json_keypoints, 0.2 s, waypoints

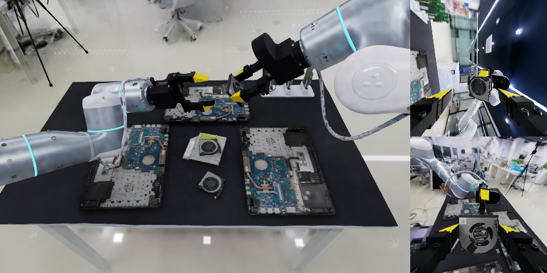R 627 -82 289, 23 73 -64, 97 -22 9, 70. L 662 -1 253, -24 -95 21, 1 21 98, 84. Camera 110 11 679, 67 0 -74, -4 -100 -3
{"right": {"points": [599.7, -170.2, 366.2, 583.2, -72.3, 285.0, 670.9, -92.1, 293.5]}, "left": {"points": [690.0, 113.1, 227.6, 662.2, 10.2, 303.3, 661.4, -11.8, 202.1]}}

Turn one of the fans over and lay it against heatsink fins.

{"right": {"points": [588.9, -182.7, 347.3, 589.3, -97.1, 259.6, 638.0, -107.2, 264.2]}, "left": {"points": [686.7, 119.7, 221.0, 659.8, 4.9, 277.8, 660.7, 0.6, 173.3]}}
